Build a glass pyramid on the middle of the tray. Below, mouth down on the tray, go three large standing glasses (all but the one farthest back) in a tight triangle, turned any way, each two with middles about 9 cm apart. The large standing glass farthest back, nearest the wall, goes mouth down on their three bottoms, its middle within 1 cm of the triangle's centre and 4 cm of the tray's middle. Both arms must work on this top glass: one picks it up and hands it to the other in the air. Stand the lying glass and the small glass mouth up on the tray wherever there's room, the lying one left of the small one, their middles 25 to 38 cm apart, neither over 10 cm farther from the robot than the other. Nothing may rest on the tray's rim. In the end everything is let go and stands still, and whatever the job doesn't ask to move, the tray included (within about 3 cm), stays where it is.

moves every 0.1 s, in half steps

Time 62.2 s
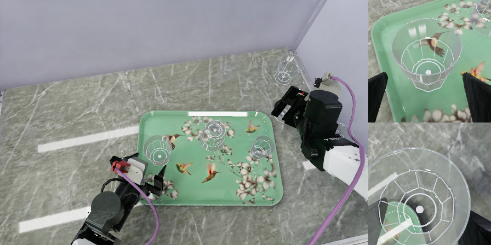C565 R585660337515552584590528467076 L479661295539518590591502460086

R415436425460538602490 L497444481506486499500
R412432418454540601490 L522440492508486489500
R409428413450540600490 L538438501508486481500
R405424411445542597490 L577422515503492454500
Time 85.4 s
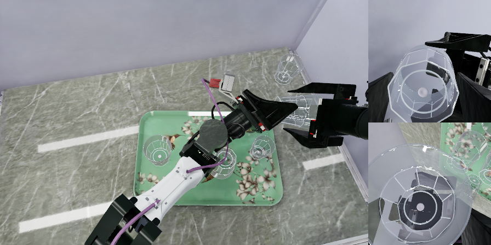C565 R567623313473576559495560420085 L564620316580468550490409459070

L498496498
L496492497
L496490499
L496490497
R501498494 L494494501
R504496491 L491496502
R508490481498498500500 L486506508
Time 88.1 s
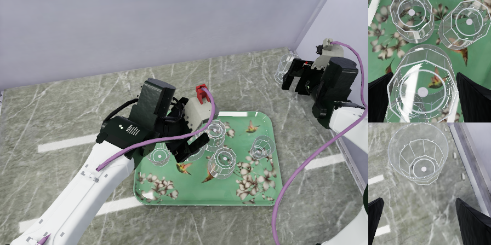C565 R597659366504543590600506492086 L509647305567569527539498408070

R508480534515502485500 L487588485503518527490
R502484523510502492500 L496584481496512520490
R501490518507502495500 L505582476491510515490
R501494515507502497500 L506560481492508509490
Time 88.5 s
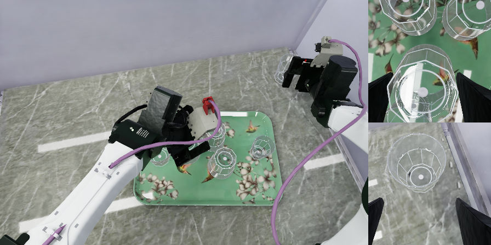C565 R598657367505540592600502493086 L509655304562574525535502406070

R501494516507504497500 L501542486493506505490
R501494515507504497500 L494528487493504503490
R502496513505502497500 L494522487494504501490
R500498508 L495524485493504503490
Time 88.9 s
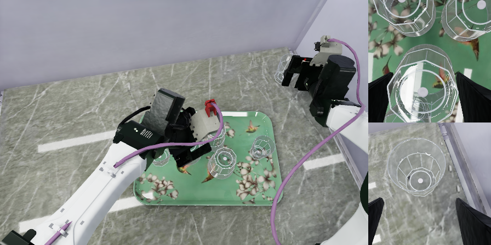C565 R598657369506538592600501493086 L510657304562575524534502406070

R501498504 L495524485493504503490
L495522485493504503490
L496516489
L500510490
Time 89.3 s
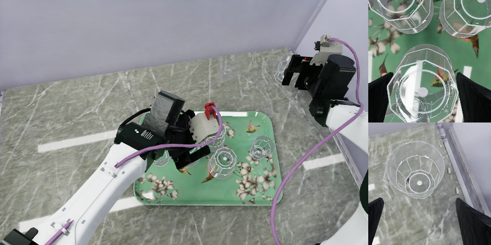C565 R598656369507537593600501492086 L509659303561576523533502406070

L502506492
L502504492
L501502494
L501500494
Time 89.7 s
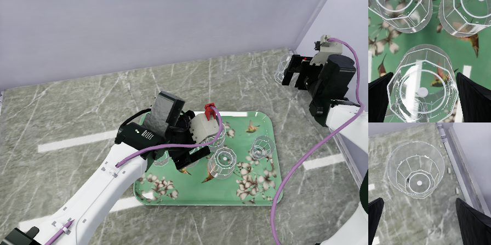C565 R598656369507537593600501492086 L509660303561576522533501406070

L501500494
L501500496
hold
hold
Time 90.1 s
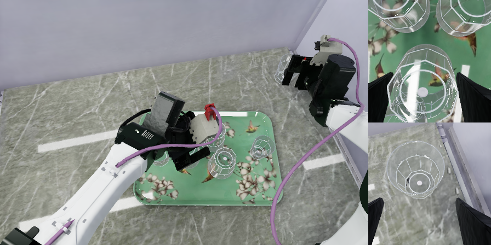C565 R598656369507537593600501492086 L509660303561576521532500405070

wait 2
R498510512502500500500 L510504502502498498490
R498518522 L519510506
R496546544 L528520505
R495570558 L533526508
R497576560 L527526509
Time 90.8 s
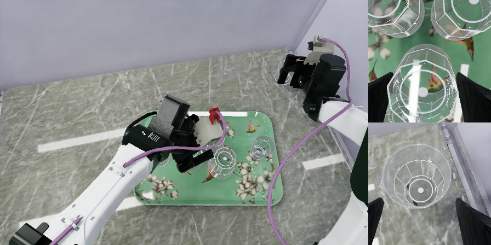C565 R597664376506538592600501493086 L512664301561577519530499405070

R500574555 L519522510504494499490
R502548541 L508516512504494499490
R505524538506504501500 L505512515506494499490
R507506530508504502500 L501510516504492499490
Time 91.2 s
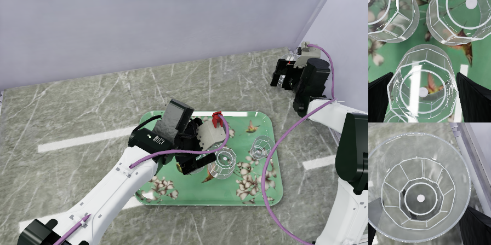C565 R597676382506540592600500493086 L514667301562576518530499405070

R505502525506502501500 L499510514504492499490
R503500515 L499506514504492501490
R503500507 L500504512504494501490
L500502510504494501490
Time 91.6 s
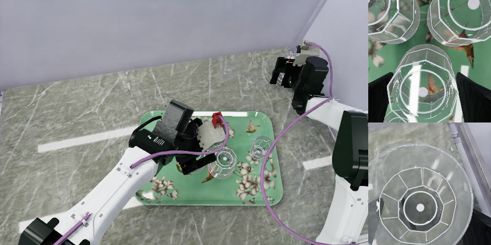C565 R597676384506538592600500493086 L514667301562576519530499405070

R502496502 L498502512504494501490
L498502512504494501490
R502496502 L498504512504494501490
L498502510502494500490
L497504507502494502490
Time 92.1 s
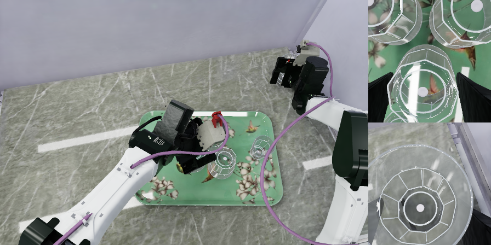C565 R597676384506538592600500493086 L514667302562576520531500405070

L497502506
L497502504
hold
hold
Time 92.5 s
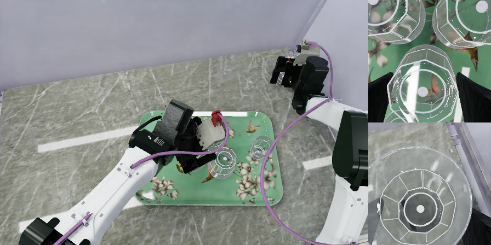C565 R597676384506538592600501493086 L514667302562576521533500406070

hold
hold
R500502498500502500460 L498502500500500500516
R500502498500500500460 L498502500500500500516
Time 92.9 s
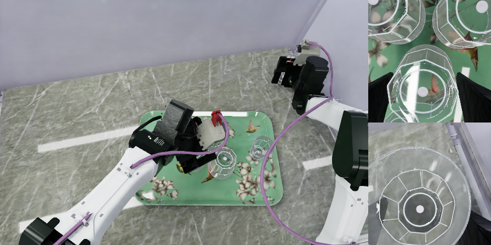C565 R598676384507537592600501492076 L514667303561576522533500406077

R500502498500500500460 L498502500500500500516
R500502498500500500460
R500502500500500500460
L503500496
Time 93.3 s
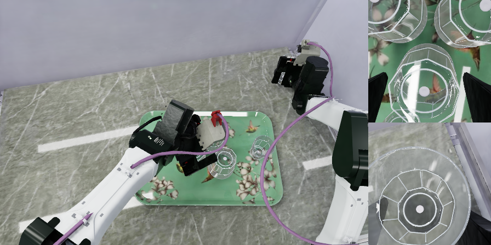C565 R598676384507537592600501492076 L514668303561576522533501406086

L503500496
R500496498 L503494496
R499492496498500500490 L501490494498502500500
R499480494496500501490 L497480493
R498468491493500503490 L496472491
R486446477489504516490 L494454489
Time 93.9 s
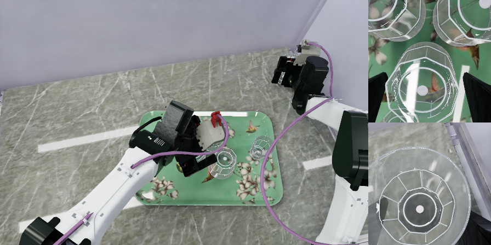C565 R598676384507538592600501492076 L513669302560577521533500406086

R475424463484508532490 L494434489498502500500
R447398427475518558490 L502408498502498492500
R421374401469524580490 L509386508505494487500
R399362379464530591490 L521384516507484473500
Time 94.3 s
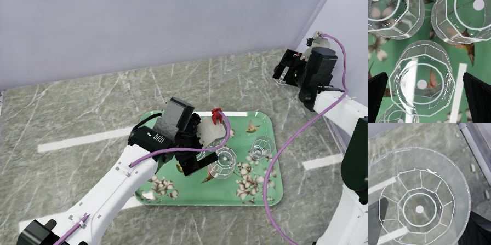C565 R592664378505548587595524482076 L513665302560578521535498406086

R389372359457532598490 L529384520507474463500
R387396344444534599490 L538382524507464451500
R389416334436536600490 L545384529507460442500
R393416335431536597490 L553384532505454432500
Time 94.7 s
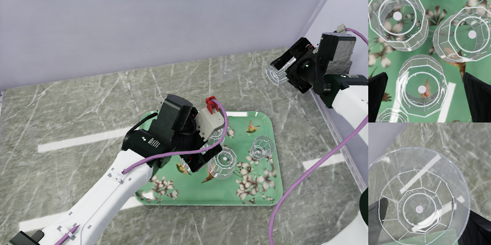C565 R578646361494563578573556460076 L517657304567568531549491413086

R392396339433538593490 L560380538502452423500
R393370345438538590490 L564370539502450413500
R393360345440538588490 L565358541502450405500
R403370357444532579490 L565344543501450396500
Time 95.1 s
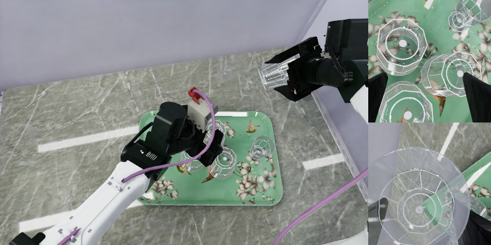C565 R564629345479574564538567436076 L523653308576547545563469429086

R415386368448528571490 L563332543502450393500
R437416394459520553490 L559324542501454386500
R455440414468512539490 L551324540502456384500
R472460436479506525490 L543334541500462382500
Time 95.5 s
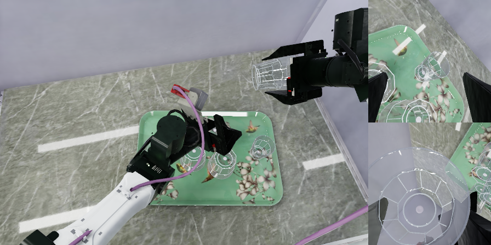C565 R555619335468577556515562423076 L532638312578513561555439443086

R482466454489500514490 L537354542496466383500
R487470461494498509490 L529378538492472384500
R489470463497496507490 L523386537491478386500
R488470465498494508490 L516378532498482396500
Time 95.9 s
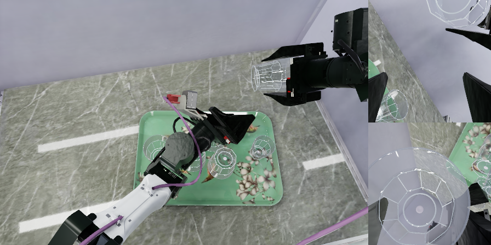C565 R555619334468578554512560421076 L539632317568485572528415455086

R490470466499494506490 L511368527506486403500
R490470466499494506490 L503384517510490427500
R492472468499496506490 L500406510510494447500
R492478476 L493430507509496465500
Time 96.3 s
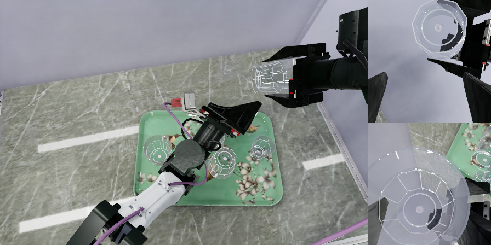C565 R554615331465577554512560421076 L542623320557466575504410456086

R494490487 L491444504506496477500
R496504497 L493450503507496483500
R499512504 L495454503507496487500
R501512506 L496458501508498489500
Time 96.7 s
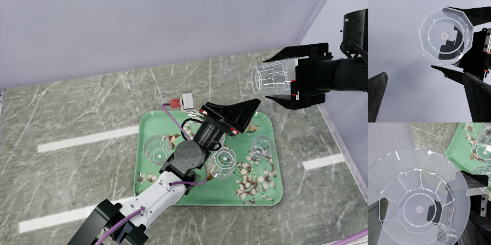C565 R553613329464576554512561421076 L542622320555463575500410456086

R501510506 L498458502508498489500
R501510506 L498464502508498491500
R501510506 L498476500505498495500
R501510506 L500492500
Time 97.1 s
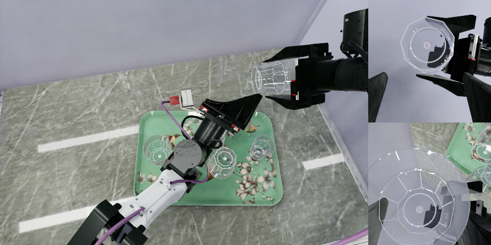C565 R553613329464576554511561421076 L541616320553458574497412453086

R501510506
R501510506 L502504500
R501506504 L500504500
L500504500
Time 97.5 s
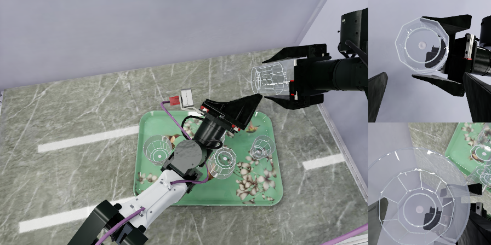C565 R553615330464577553511560421076 L541616320552458574496412453086

L500504500
L500504500
hold
L500504500
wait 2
L510506510495504503500
L519508518493506507500
L532498533493508507500
L543490543494510509500
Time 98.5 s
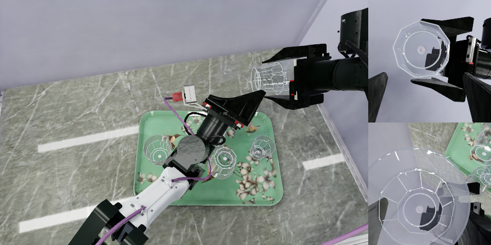C565 R553615330464577553511560421076 L544614323554459574496412453086

L543490543495508507500
L535494539495506507500
L526502534495504505500
L521504530495502505500
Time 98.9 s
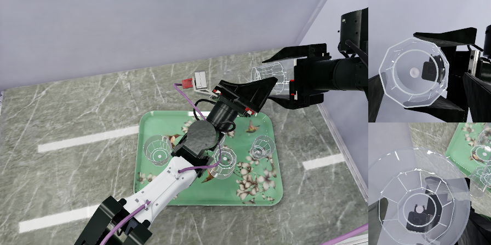C565 R553615330464577553511560421076 L549611328555459573496412453086

L516502523
L511500518497502504500
L506500513
L502502509
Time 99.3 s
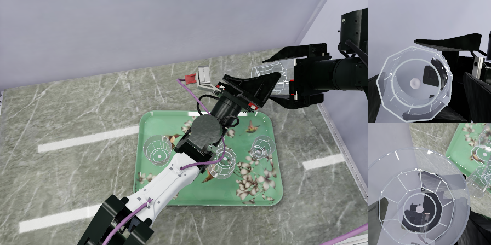C565 R553614330464577553511560421076 L551610330555460573496411454086

L501504506
L501504506
L501504506
L501504504
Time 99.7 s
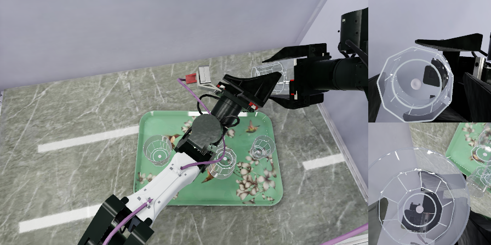C565 R553614330464577553511560421076 L551610330556460573497411454086

L499504504
L497504504
L497502504
L495500505
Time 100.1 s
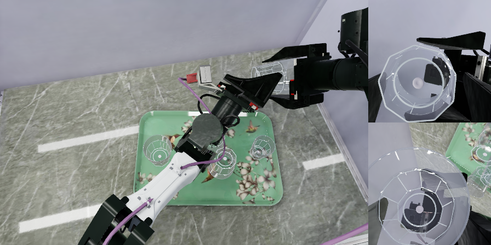C565 R553614330464577553511560421076 L551611330557461572497411454086

L495498505
L497498504
hold
hold
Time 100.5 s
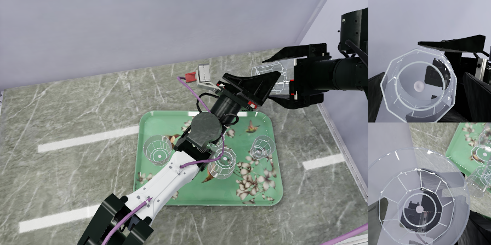C565 R553614330464577553511560421076 L551610331557461572497411454086

hold
hold
L500500498500500498460
L500500498500500498460
L500500498500500498460
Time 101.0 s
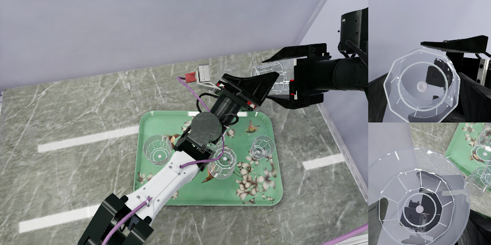C565 R553614330464577553511560421076 L551611331557461573497411455072

L501496496502500498460
L501496496502500498460
L501496496502500498460
L501496496
L501496496
L501496496
L501496496
L500496498
hold
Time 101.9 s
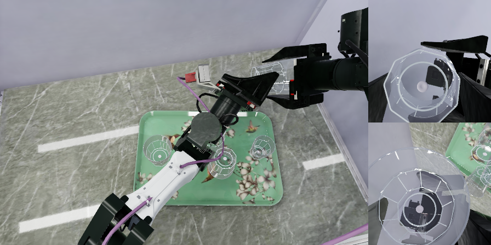C565 R553614330464577553512560421076 L551611331556461573497411455072

L498496500
hold
hold
L500496498
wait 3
R502502500500500500514
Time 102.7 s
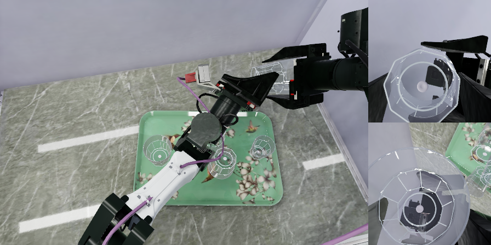C565 R553614330464577553512560421076 L551611331556461573497411454072

R502500500500500500512
R502500500500500500511
hold
hold
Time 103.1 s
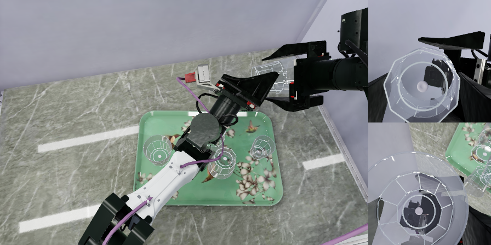C565 R553614330464577553512560421086 L550610331556459572496412453072

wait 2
R503500496 L497504504
R503496493498498500500 L495508505
R509492485 L490516508
R512486480 L488524510499502504490
R521476467494496499500 L483542513497500514490
R529466457494494499500 L481560517497500524490
R541442443494494499500 L478578510493498549490
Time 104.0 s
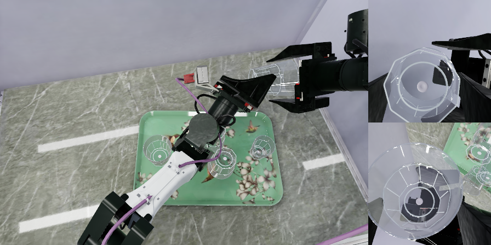C565 R556613328464578551512558419086 L550615331558462572500411454072

R550428430494492501500 L476582499491498570490
R557414427496492501500 L468580478489500591490
R559410426498492502500 L458546453491504602490
R544428439498494502500 L445508435497508603490
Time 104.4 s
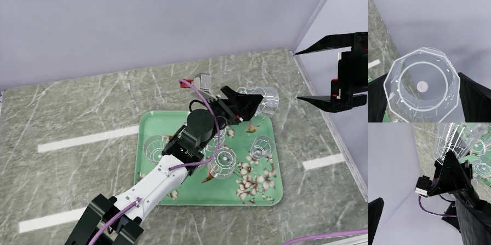C565 R567598321466576555511561422086 L546634330566497575537415463072

R531452455498494502500 L434498428500512606490
R512488472491494502500 L425514425500514608490
R503506486489494502500 L421546424495516613490
R499512496491494502500 L419562421494522615490
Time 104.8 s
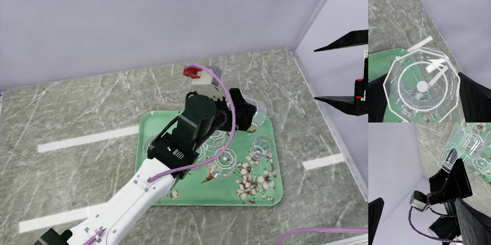C565 R570593317466576556511562422086 L538633321565527571570441459072

R498512498493494503500 L419554421496526615490
R496508497495494503500 L421522426504532607490
R496506497495496503500 L425492425509538600490
R498506498496496501500 L437474435513538580490
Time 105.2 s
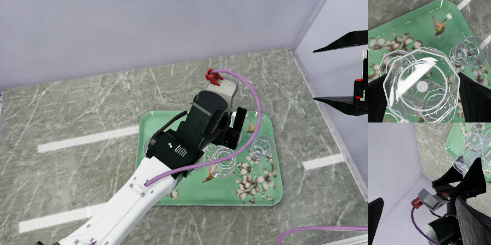C565 R569594317465576555512562422086 L530642313554558562583479448072

R498508498496496501500 L443466444516534564490
R500506500 L457476459513524541490
L467482471508514524490
L477478481506506511490
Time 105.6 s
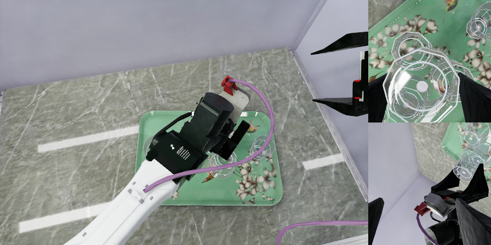C565 R569595317464577552513560421086 L527643309549565558578498437072

R500496498 L481476484505502505490
R500496498 L483474484
L485472483
L487466485
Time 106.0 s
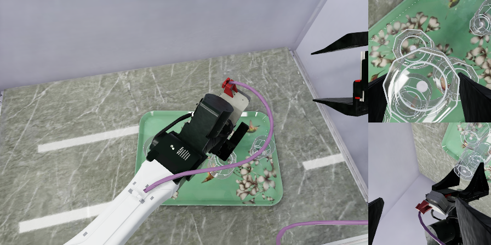C565 R569595317463577552513560421086 L526644309547566558577500437072

L487466485
L490466488
L494476491
L497494493
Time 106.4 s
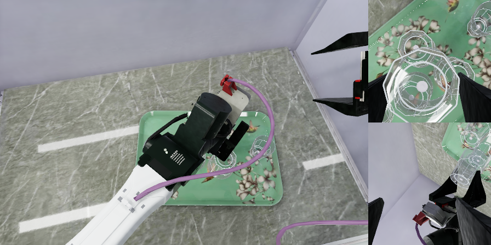C565 R569595317463577553513560421086 L525637307549563560577501437072

L497514495
L498522498493500505490
L498520500495500503490
L500514502
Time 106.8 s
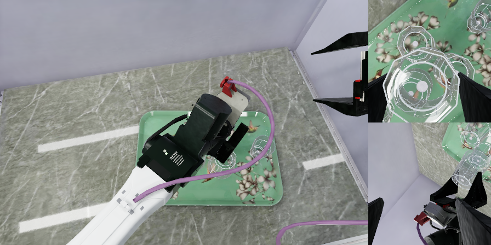C565 R569595317463577553513560421086 L524638306548565559577501437072

L503510505
L503508507
L503508505
L503508505
L503508505
L505516507
L505524507502500498490
L505532505
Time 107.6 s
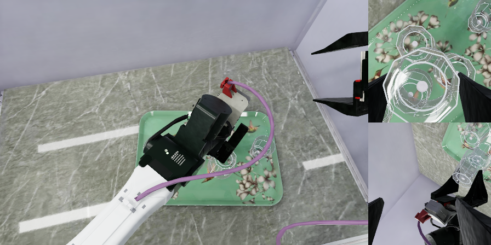C565 R569595317463577553513560421086 L524640307548566559577501437072

L504536503
L504526503502500500490
L505514505
L505506507
